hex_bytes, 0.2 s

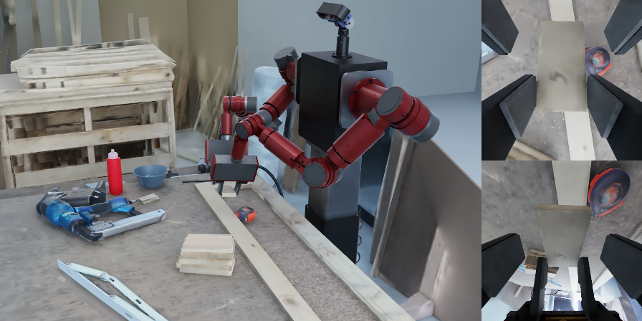R -52 730 1786, -1 92 -39, 97 10 21, 78. L -42 740 1736, -18 90 39, 97 11 20, 48. Camera 893, 0 34 94, 100 0 0

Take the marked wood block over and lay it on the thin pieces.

7FF7F77A580080080000080080080080080080079F
